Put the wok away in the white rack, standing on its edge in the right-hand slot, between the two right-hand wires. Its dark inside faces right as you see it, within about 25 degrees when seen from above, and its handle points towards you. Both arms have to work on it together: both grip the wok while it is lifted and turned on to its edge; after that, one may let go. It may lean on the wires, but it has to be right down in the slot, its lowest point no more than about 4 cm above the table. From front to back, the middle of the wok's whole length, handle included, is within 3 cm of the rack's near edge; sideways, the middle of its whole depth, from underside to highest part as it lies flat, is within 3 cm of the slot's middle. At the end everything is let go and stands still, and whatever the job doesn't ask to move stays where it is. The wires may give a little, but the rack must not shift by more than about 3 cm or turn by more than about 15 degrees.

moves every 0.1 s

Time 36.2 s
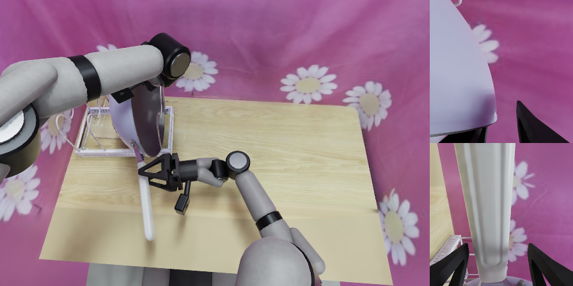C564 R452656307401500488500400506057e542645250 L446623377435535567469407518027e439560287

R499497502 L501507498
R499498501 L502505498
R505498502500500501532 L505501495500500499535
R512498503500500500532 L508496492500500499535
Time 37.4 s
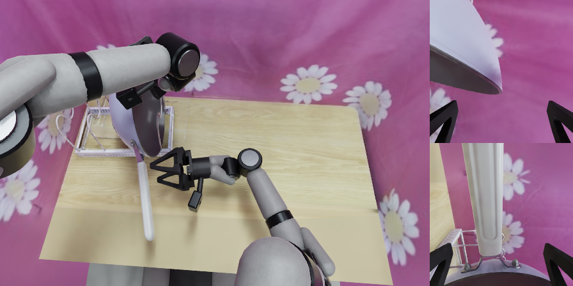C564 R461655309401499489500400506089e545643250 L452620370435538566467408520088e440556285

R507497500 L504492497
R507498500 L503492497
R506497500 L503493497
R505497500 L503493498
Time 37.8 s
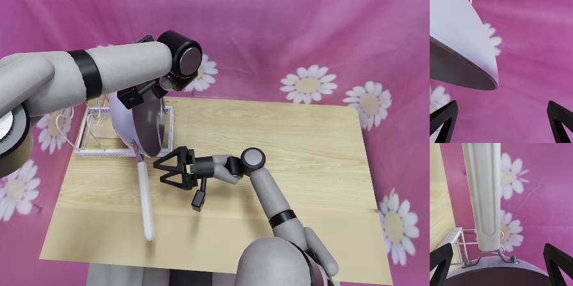C564 R463655309401499489500400506089e547642250 L454618369435538566467408520088e441555284

R505498500e501501498 L502493498
R505497499 L502493498
R505498500 L503493497
R504500498 L502493497e506493495
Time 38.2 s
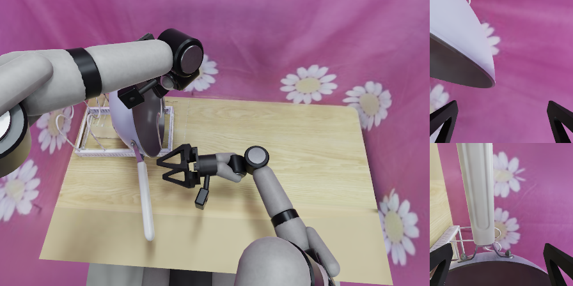C564 R465653310401498490502400506089e547642250 L454616368435537566467408519088e441553283

R504499498 L502494497e506493494
R505499499 L502493498
R504499499 L505495498
R503499498e502500499 L504497499e499499499
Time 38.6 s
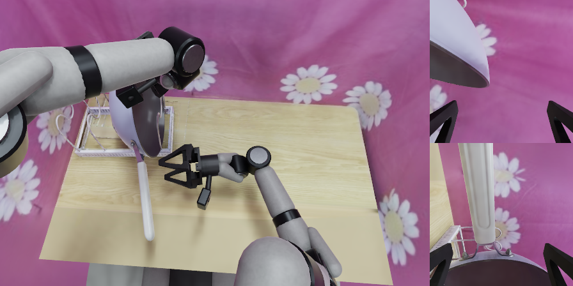C564 R466653310401498490501400506089e548641249 L454615368434536566468407519088e442552282

R503498498 L503496499
R503499499 L502497498
R502501499 L501499498
R501501499
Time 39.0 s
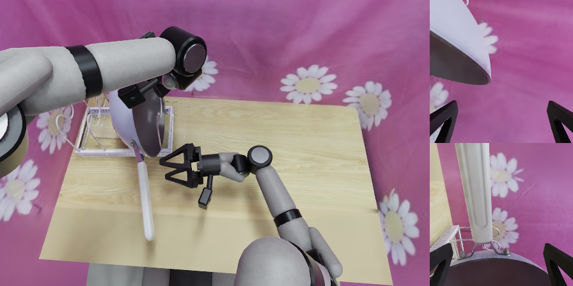C564 R467652310401497489502400506089e548641249 L456614367435537566467408519088e442552282

R501501498
R501501498
hold
hold
hold
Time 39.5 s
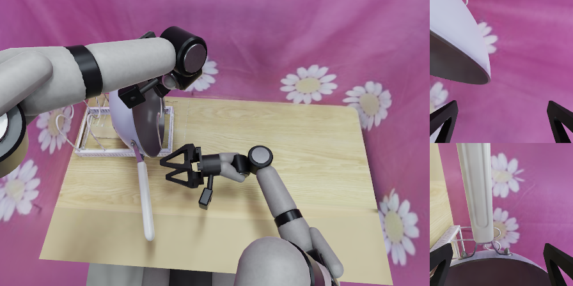C564 R467652310401498489501400506089e548641249 L456614367435537566467408519088e442551282

hold
hold
hold
hold
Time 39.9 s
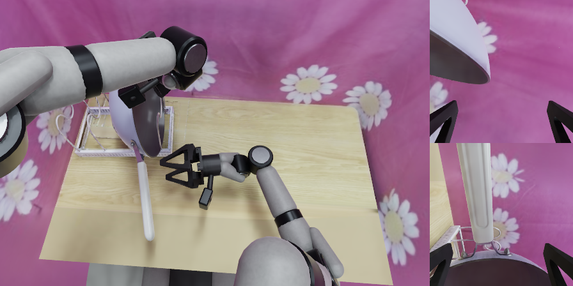C564 R467652310401498489501400506089e548641249 L456614367435537567467407519088e442551282

hold
hold
hold
hold
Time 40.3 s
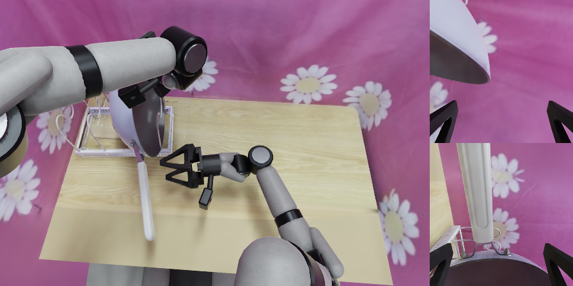C564 R467652310401498489501400506089e548641249 L456614367435537567467407519088e442551282

hold
hold
hold
hold
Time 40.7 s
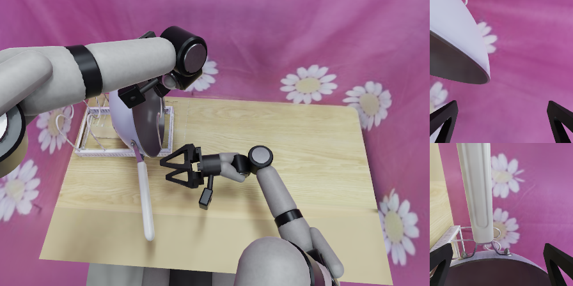C564 R467652310401498489501400506089e548641249 L456614367435537567467407519088e442551282

done
